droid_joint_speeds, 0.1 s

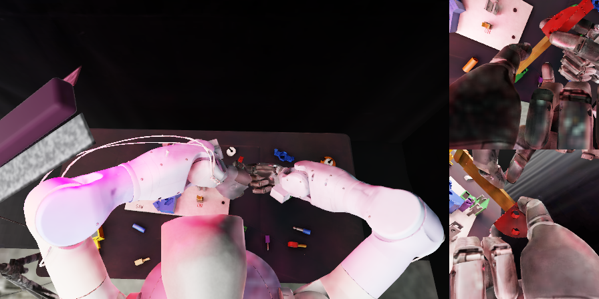R joints 136 -41 -72 107 42 18 -1, 415 -81 249, -8 100 5, -21 -6 97, 44, tips -55 -63 201, -52 -117 202, -28 -74 101, -8 -76 93, 11 -84 84. L joints 143 -11 -42 101 -122 -25 30, 382 -63 278, 51 -9 -86, -41 -90 -15, 27, tips -47 78 194, -47 114 194, -28 79 96, -7 80 91, 12 87 82. Camera 74 -35 1201, 41 -1 -91, -3 -100 0

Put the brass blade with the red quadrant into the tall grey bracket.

[0.00, 0.00, 0.00, 0.00, 0.00, 0.00, 0.00, 1.00, 0.000, 0.000, 0.000, 0.000, 0.000, 0.000, 0.000, 0.000, 0.000, 0.000, 0.000, 0.000, 0.000, 0.000, 0.000, -0.02, 0.19, -0.19, -0.12, 0.00, -0.16, -0.17, 0.74, 0.000, 0.000, 0.000, 0.000, 0.000, 0.000, 0.000, 0.000, 0.000, 0.000, 0.000, 0.000, 0.000, 0.000, 0.000]
